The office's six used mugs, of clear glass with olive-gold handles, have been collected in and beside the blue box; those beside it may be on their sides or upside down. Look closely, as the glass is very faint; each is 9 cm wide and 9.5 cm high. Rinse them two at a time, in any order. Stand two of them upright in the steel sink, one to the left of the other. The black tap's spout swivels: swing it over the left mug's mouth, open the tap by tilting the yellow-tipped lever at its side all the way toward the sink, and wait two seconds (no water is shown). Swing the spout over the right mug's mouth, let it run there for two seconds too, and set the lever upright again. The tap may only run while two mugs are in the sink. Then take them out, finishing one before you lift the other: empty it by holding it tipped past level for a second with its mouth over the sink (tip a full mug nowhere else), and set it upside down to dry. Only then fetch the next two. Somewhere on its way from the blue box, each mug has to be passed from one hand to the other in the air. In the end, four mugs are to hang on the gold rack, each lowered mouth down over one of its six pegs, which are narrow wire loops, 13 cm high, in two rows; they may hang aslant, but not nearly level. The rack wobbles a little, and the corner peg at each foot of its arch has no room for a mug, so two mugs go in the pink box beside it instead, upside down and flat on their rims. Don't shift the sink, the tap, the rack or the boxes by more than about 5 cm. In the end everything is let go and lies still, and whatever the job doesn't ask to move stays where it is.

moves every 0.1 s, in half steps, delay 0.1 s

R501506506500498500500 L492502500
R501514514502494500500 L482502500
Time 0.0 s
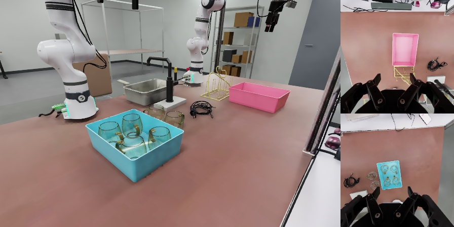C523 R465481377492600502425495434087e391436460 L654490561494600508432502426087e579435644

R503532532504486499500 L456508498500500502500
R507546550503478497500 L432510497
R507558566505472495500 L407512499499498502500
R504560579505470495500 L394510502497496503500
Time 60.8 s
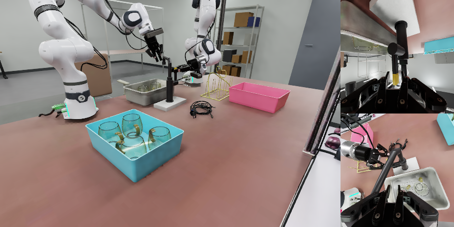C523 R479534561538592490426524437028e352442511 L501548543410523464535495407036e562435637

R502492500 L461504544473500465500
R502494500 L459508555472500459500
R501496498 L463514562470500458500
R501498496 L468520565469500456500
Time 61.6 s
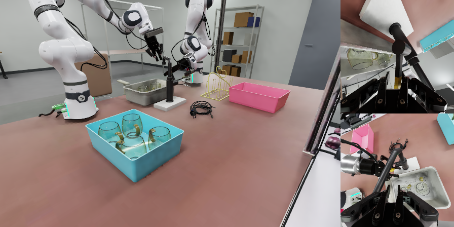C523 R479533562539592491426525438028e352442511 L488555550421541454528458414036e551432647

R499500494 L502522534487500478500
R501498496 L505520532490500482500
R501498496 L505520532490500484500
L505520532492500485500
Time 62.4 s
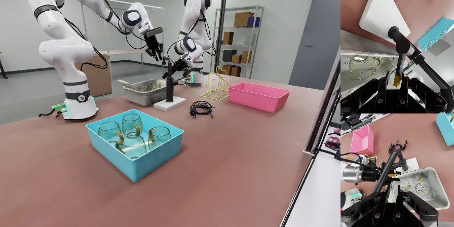C523 R479532561539591489426525438028e351442512 L486559553427546449522445420036e549432648

L507516523
L507514521
R499502502 L507514521
L507514521
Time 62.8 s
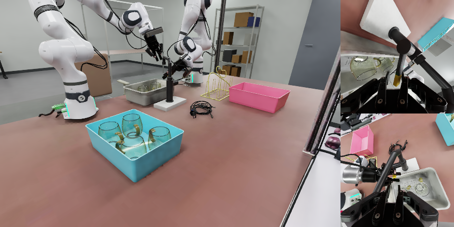C523 R479533561539591489425525438028e351442512 L486560554427546449521444420036e549432648

L506512519
L507508513
L507508513
L507508513
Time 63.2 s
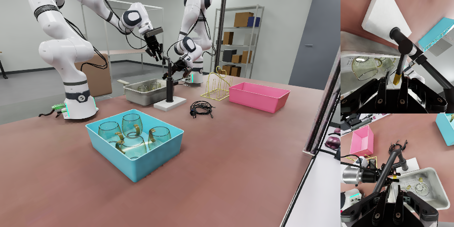C523 R479533561539591489425525438028e351442511 L486560554427547449520444420036e549432648

L507508513
L507508513
L507508513
L507508513
L507508513
L507508513
L507508513
L507508513
L507508513
L507508513
L507508513
L507508513
L507508513
L507508513
L507508513
L507508513
L507508513
L507508513
L507508513
L507508513
R498500499500496500500 L507508513
R493500496500492500500 L507508513
R483500488500480500500 L507508513
R472500478500468500500 L507508513
R462500468500458500500 L507508513
R456502461500452500500 L507508513
R455504455498450499500 L507508513
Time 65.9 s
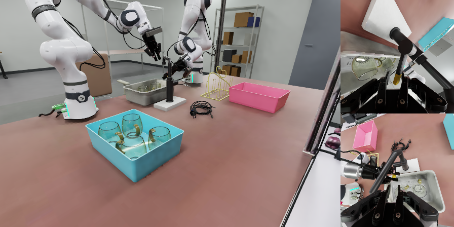C523 R475532558540592497437525426028e348441505 L486560554427547449520444420036e549432648

R456504451498450499500 L507508513
R460504450497452497500 L507508513
R464502453497456497500 L507508513
R468502460497462497500 L507508513
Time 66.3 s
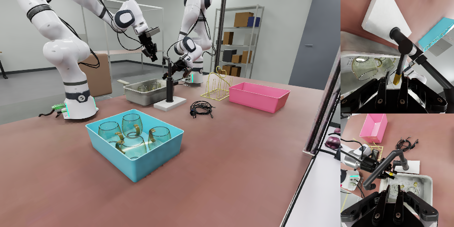C523 R471532553539592506454525415028e344440497 L486560554427547449520444420036e549432648

R473504465497468497500 L507508513
R477504471497474497500 L507508513
R478506474498476499500 L507508513
R478506476498478499500 L507508513
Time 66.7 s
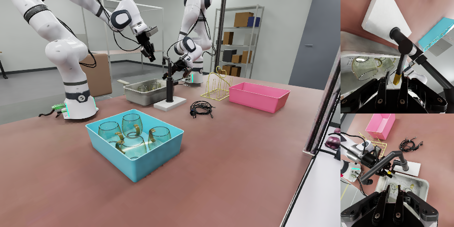C523 R469532548539592511467525409028e341439491 L486560554427547449520444420036e549432648

R481506480498480499500 L507508513
R481506482498482499500 L507508513
R481506482498482499500 L507508513
R484506485500486498500 L507508513
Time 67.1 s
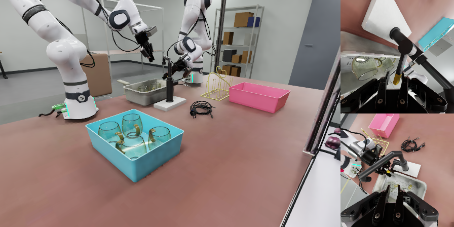C523 R468532546538591514475525406028e340439488 L486560554427547449520444420036e549432648

R485506489500490500500 L507508513
R486506493498492500500 L507508513
R486506495498494500500 L507508513
R486508495498494500500 L507508513
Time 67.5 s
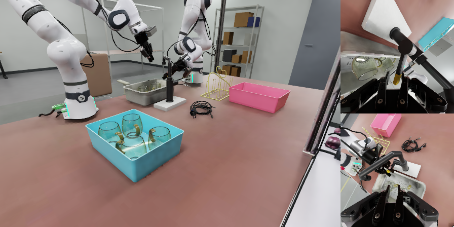C523 R467532545538591515477525406028e340439486 L486560554427547449520444420036e549432648

R486508495498494500500 L507508513
R488506494 L507508513
R493502496 L507508513
R497500497 L507508513
